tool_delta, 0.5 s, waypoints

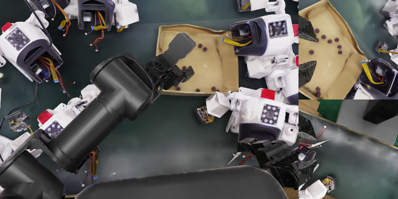R 247 795 -14, -17 98 4, -39 -10 91, 42. L 103 884 272, 44 79 43, 69 0 -72, 42. Camera 979, 0 98 18, 100 0 0

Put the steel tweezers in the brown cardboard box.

R504490527501484486495 L500502500500500500499
